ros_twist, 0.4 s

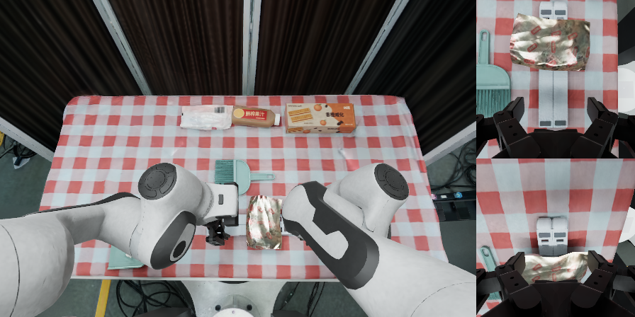R 343 -204 110, -2 28 -96, -100 -3 1, 78. L 339 -6 118, 0 -30 -95, -100 -3 1, 78. Camera 187 -48 897, 39 2 -92, 2 -100 -1

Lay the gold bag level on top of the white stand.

right_twist: {linear: {x: 0.001, y: 0.000, z: 0.001}, angular: {x: 0.00, y: 0.00, z: 0.00}}
right_gripper: {position: 0.078}
left_twist: {linear: {x: 0.001, y: 0.002, z: -0.001}, angular: {x: 0.00, y: 0.00, z: 0.00}}
left_gripper: {position: 0.078}
